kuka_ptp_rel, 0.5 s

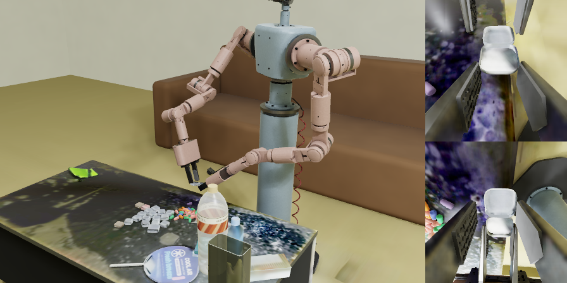R joints -54 92 53 -47 40 78 77, 403 -75 80, -14 30 -94, -81 -59 -7, 39. L joints -80 -98 144 -74 19 24 -7, 368 -31 57, 46 -63 -63, -81 -59 -1, 34. Camera 939 1679 943, -32 -88 -34, -94 34 0

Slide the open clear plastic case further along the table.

R: PTP_REL {A1 0.39, A2 1.33, A3 -4.00, A4 -2.97, A5 -5.93, A6 0.94, A7 6.94}
R: GRIP(47.4)
L: GRIP(29.3)
